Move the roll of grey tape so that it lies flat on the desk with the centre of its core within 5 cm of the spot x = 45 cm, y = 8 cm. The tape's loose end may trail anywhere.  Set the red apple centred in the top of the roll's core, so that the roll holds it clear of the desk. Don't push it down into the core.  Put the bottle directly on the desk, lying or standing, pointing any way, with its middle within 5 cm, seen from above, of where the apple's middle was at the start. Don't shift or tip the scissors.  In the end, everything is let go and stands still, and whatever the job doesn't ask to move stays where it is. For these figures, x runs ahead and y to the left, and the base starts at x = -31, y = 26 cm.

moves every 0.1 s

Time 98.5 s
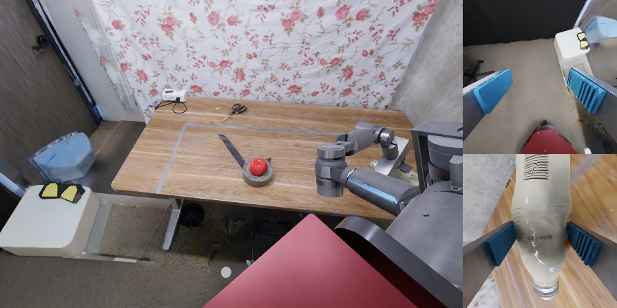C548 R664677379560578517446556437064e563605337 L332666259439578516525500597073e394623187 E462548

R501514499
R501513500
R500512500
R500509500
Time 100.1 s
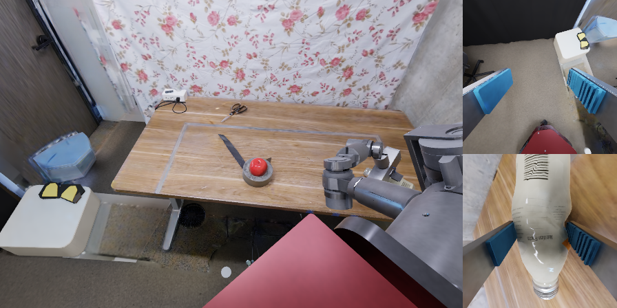C548 R664690379560578517446555437063e567611332 L332666259439578516525500597073e394623187 E462548

R501504500
R501504500
R500504500
R500505500
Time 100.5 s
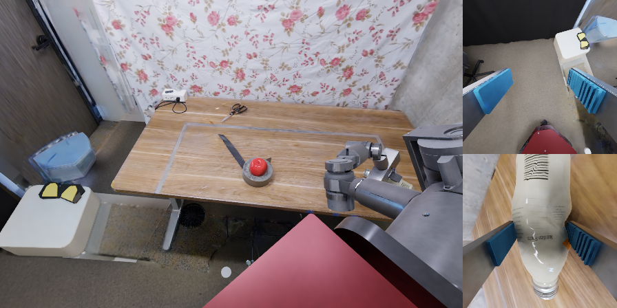C548 R664692379560578517446555437063e568611332 L332666259439578516525500597073e394623187 E462548

R500505500
R500504500
R500503500
hold
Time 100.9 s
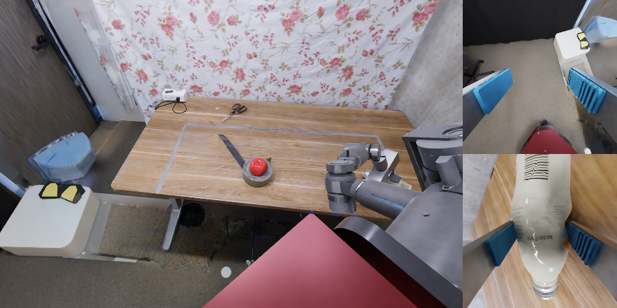C548 R664693380560578517446555437063e569612331 L332666259439578516525500597073e394623187 E462548

hold
hold
hold
R500500500501500499514
R500500500501500499512
